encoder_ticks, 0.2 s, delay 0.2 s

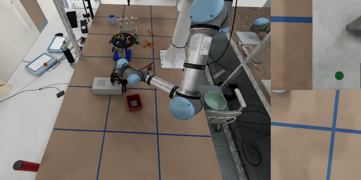R joints 87 -88 93 -95 135 -2, 506 -773 196, -4 2 -100, 10 -100 -3, 87. L joints -50 -98 -100 -107 -123 -52, 474 457 75, 0 0 -100, 1 -100 0, 13. Camera 377 1107 1048, 1 -55 -83, -100 -3 1
3035,1049,3109,967,3587,2022,87,1479,933,908,832,648,1457,13

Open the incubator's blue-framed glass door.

3035,1049,3109,967,3587,2022,87,1477,937,904,833,647,1459,0
